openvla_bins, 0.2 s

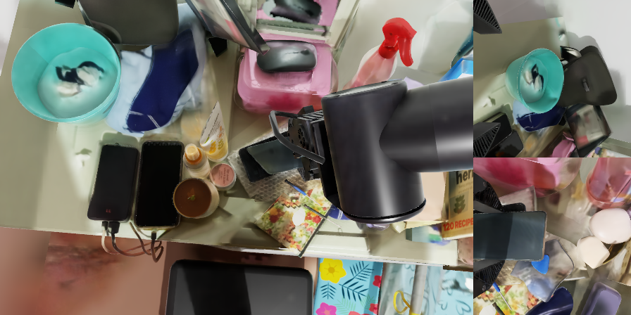R 115 -13 692, -4 10 99, 24 97 -9, 60. L -408 -2 519, 37 -57 74, 89 44 -10, 103. Camera 731, 0 -24 -97

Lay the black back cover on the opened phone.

118 125 128 130 128 114 49 128 128 128 128 128 128 255
